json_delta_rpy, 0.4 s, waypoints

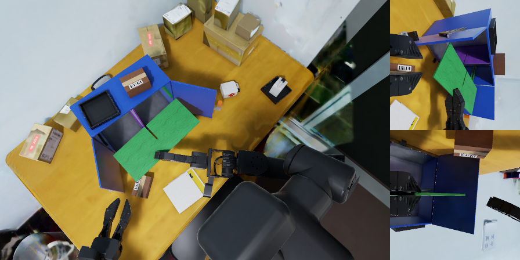R 383 -14 162, 81 58 -3, -2 8 100, 5. L 352 186 167, 54 -75 -38, -81 -58 0, 25. Camera 163 26 1028, 21 -22 -95, -73 -69 0

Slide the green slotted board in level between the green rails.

{"right": {"position": {"x": 27.8, "y": 10.3, "z": -18.8}, "rotation": {"roll": 4.6, "pitch": 1.4, "yaw": -7.1}, "grip": 0.00}}
